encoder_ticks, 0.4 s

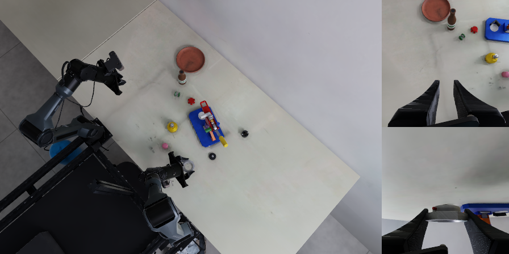R joints 74 103 -37 -61 52 -37, 212 -119 54, 67 -23 -71, 33 94 0, 56. L joints 13 62 -59 -12 69 26, 237 310 264, 46 -10 -88, -21 -98 0, 23. Camera 105 -255 1337, 18 20 -96, 73 -68 0
2895,3222,1629,1356,2638,1622,56,2191,2749,1382,1913,2829,2349,23

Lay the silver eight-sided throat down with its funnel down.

2820,3078,1612,1482,2567,1544,14,2191,2749,1382,1913,2829,2349,23
